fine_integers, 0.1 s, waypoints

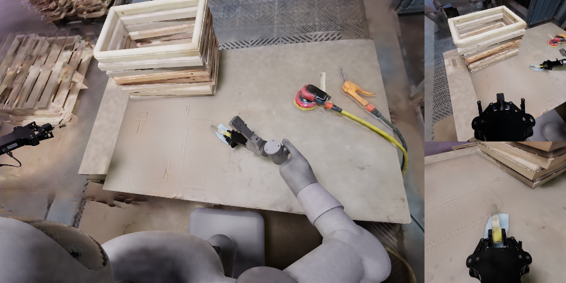R 496 -72 37, 46 75 -46, 85 -52 0, 21. L 358 417 424, 74 -32 -59, -39 -92 1, 0. Camera 149 -200 861, 35 22 -91, 8 -98 -20
49571,-7163,3684,-20325,-11341,-12281,2092,35757,41655,42368,25962,-5228,13066,0

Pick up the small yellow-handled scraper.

49810,-7321,4249,-20410,-11335,-12219,0,35772,41676,42427,25954,-5230,13075,0
